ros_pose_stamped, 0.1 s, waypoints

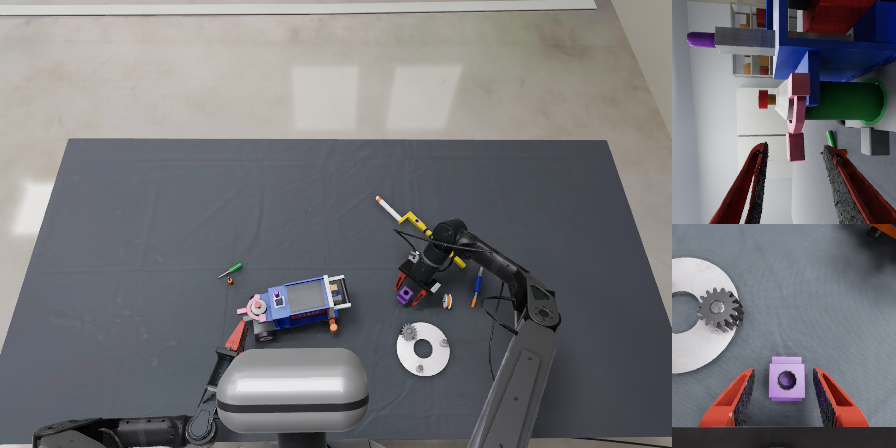R 431 -247 47, -36 33 -87, 69 72 -1, 53. L 334 168 121, 95 -29 -12, -12 0 -99, 37. Camera 65 -30 1208, 45 -3 -89, -3 -100 2
right_pose: {position: {x: 0.4306, y: -0.2469, z: 0.0470}, orientation: {x: -0.362, y: -0.897, z: -0.089, w: 0.237}}
right_gripper: {position: 0.0531}
left_pose: {position: {x: 0.3336, y: 0.1679, z: 0.1209}, orientation: {x: -0.456, y: 0.592, z: -0.540, w: 0.388}}
left_gripper: {position: 0.0369}

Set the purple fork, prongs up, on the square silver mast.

right_pose: {position: {x: 0.4303, y: -0.2450, z: 0.0470}, orientation: {x: -0.362, y: -0.897, z: -0.090, w: 0.236}}
right_gripper: {position: 0.0000}
left_pose: {position: {x: 0.3338, y: 0.1678, z: 0.1209}, orientation: {x: -0.456, y: 0.592, z: -0.540, w: 0.387}}
left_gripper: {position: 0.0375}
